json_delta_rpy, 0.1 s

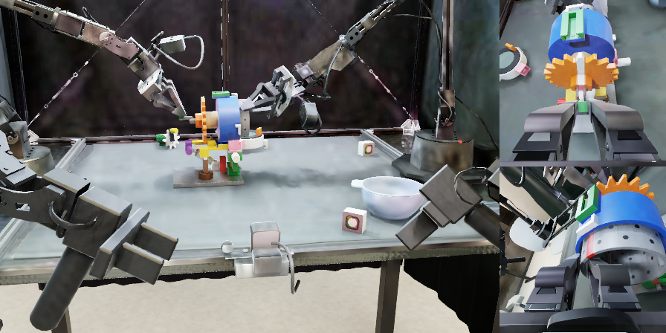R 40 -17 171, -46 83 -32, 68 10 -72, 3. L 60 130 162, 13 -67 -73, -99 -1 -16, 7. Camera -1022 106 369, 95 -11 -30, -12 -99 0

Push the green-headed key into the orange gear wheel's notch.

{"right": {"position": {"x": -1.3, "y": -0.2, "z": 0.0}, "grip": 0.00}, "left": {"position": {"x": 0.0, "y": -2.3, "z": 1.9}, "rotation": {"roll": -0.3, "pitch": 0.1, "yaw": 0.0}, "grip": 0.00}}
